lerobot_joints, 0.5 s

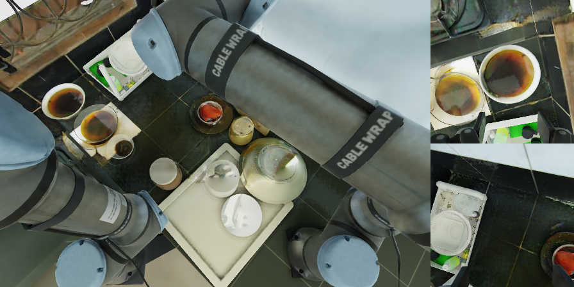R joints -42 -101 -83 -63 82 71, 572 82 352, 37 19 -91, -35 -88 -33, 88. L joints -47 -100 -85 -84 85 282, 523 581 290, 8 -4 -100, 86 51 5, 59. Camera 81 1 761, 37 -1 -93, -1 -100 0
{"right_j1.pos": -41.5, "right_j2.pos": -101.0, "right_j3.pos": -82.5, "right_j4.pos": -63.3, "right_j5.pos": 82.0, "right_j6.pos": 70.9, "right_grip.pos": 100, "left_j1.pos": -47.2, "left_j2.pos": -99.8, "left_j3.pos": -84.7, "left_j4.pos": -83.8, "left_j5.pos": 85.0, "left_j6.pos": 282.2, "left_grip.pos": 68}

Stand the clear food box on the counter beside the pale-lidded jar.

{"right_j1.pos": -41.1, "right_j2.pos": -124.7, "right_j3.pos": -68.0, "right_j4.pos": -52.3, "right_j5.pos": 88.7, "right_j6.pos": 83.9, "right_grip.pos": 100, "left_j1.pos": -47.2, "left_j2.pos": -99.8, "left_j3.pos": -84.8, "left_j4.pos": -83.8, "left_j5.pos": 85.0, "left_j6.pos": 282.2, "left_grip.pos": 67}
